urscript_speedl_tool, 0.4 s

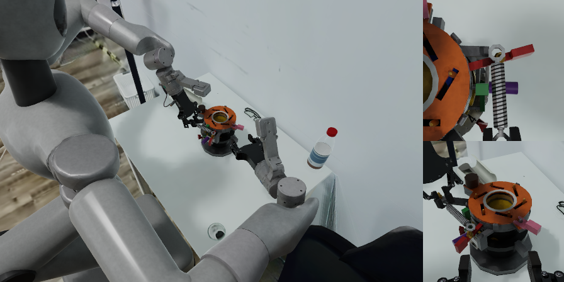R 95 608 487, -32 31 90, 94 0 33, 49. L -59 700 650, 43 87 -25, -51 1 -86, 14. Camera 878, 0 78 63, 100 0 0

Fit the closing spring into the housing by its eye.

speedl(in_tool([0.000, 0.000, 0.000, 0.00, 0.00, 0.00]), a=5) # right
rq_move(74) # right
speedl(in_tool([-0.002, 0.001, 0.003, 0.00, 0.02, 0.02]), a=5) # left
rq_move(255) # left
